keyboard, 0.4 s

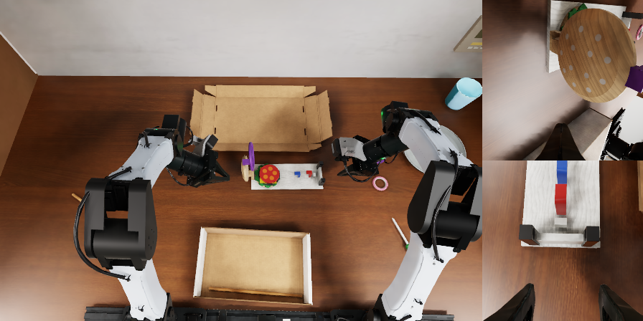R 272 811 356, -57 82 -2, -2 1 100, 45. L -52 780 313, 76 65 -5, 65 -75 8, 0. Camera 868, -1 91 42, 100 1 0

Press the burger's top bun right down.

R> f1 s1 L> d7 f14 w12
